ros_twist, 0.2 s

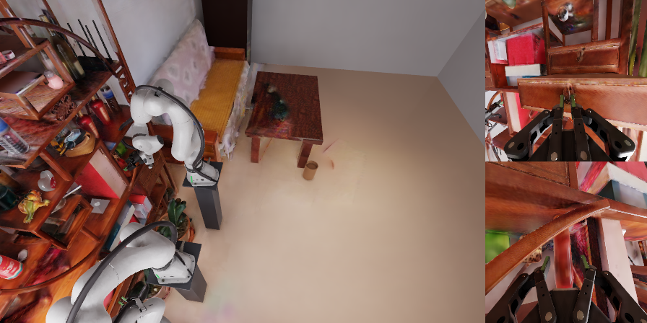R 467 -247 245, 78 28 -56, -32 95 2, 69. L 205 494 49, 93 -30 -24, 31 95 1, 17. Camera -463 607 1499, 9 -62 -78, -99 -15 0

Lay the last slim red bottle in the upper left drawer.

right_twist: {linear: {x: 0.003, y: 0.001, z: -0.002}, angular: {x: 0.00, y: 0.00, z: 0.00}}
right_gripper: {position: 0.069}
left_twist: {linear: {x: 0.000, y: 0.000, z: 0.000}, angular: {x: 0.00, y: 0.00, z: 0.00}}
left_gripper: {position: 0.000}
